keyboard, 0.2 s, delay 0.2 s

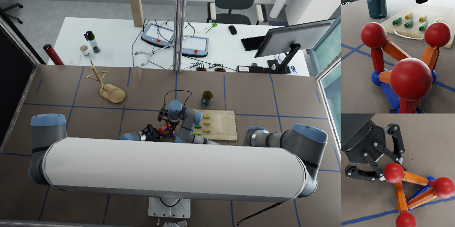R 30 1344 547, 0 100 1, 30 -1 95, 49. L -61 1468 546, 69 63 36, 46 0 -89, 34. Camera 1489, 1 90 44, 100 -1 0

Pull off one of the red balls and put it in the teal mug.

R> d1 f7 x1 L> w1 x34
